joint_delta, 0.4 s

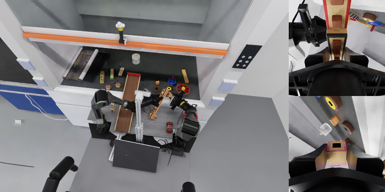R joints -11 69 -20 -79 -48 2, 286 -193 100, 73 59 -35, -62 34 -71, 31. L joints -66 96 -42 -22 -45 -6, 234 -102 131, 62 -77 -11, 71 62 -34, 31. Camera -461 -101 1108, 57 10 -82, 17 -98 1

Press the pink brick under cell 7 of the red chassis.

R489456521492437496484 L500485505518465497484
